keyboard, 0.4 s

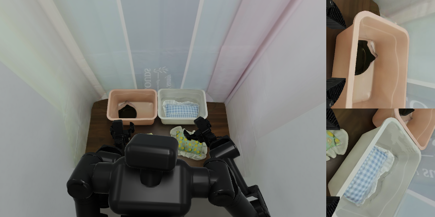R 196 1172 382, -30 73 62, 84 -11 54, 105. L -219 1191 391, -9 65 75, 99 0 12, 84. Camera 1383, 2 92 39, 100 -2 0

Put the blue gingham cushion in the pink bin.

R> a7 r5 w57 k7 q18 l9 L> d17 r6 w64 k2 q12 j1 x26
